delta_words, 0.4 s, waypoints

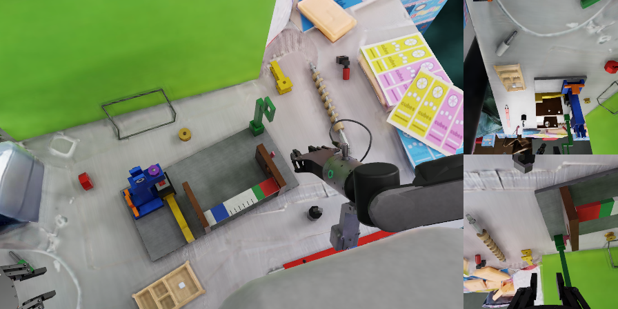R 142 769 278, -23 80 55, -97 -11 -24, 25. L -298 685 28, 64 69 33, -45 -1 89, 32. Camera 928, 0 94 34, 100 0 0

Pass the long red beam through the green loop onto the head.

R right 45 down 19 near 30 tipnear 21 cw 14 tipleft 1 close 1 L right 0 open 1
